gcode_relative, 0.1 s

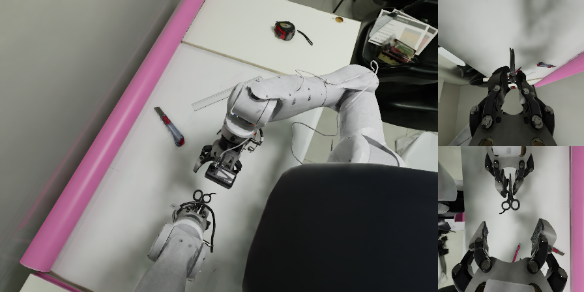R 310 -162 178, 16 64 -75, 98 -6 17, 96. L 321 -70 117, 13 -45 -88, 99 -4 16, 13. Camera 211 23 917, 15 -35 -92, -92 -39 0

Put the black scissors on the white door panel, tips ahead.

T1 G91 G1 X1.3 Y9.2 Z-10.8 A0.1 B0.1 C0.1 S77.8
T2 G91 G1 X0.0 Y0.0 Z0.0 A0.0 B0.0 C0.0 S0.0
